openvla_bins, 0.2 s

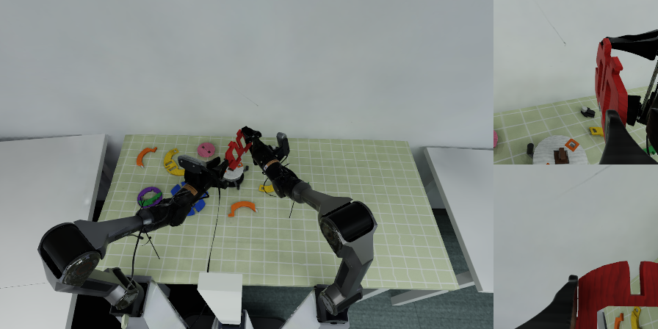R 9 -85 936, -47 -64 60, 24 57 79, 87. L -78 -6 857, 55 -60 58, 83 30 -47, 25. Camera 944, 2 -55 -83

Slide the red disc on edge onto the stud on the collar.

128 127 127 129 128 128 120 132 123 133 129 130 129 62
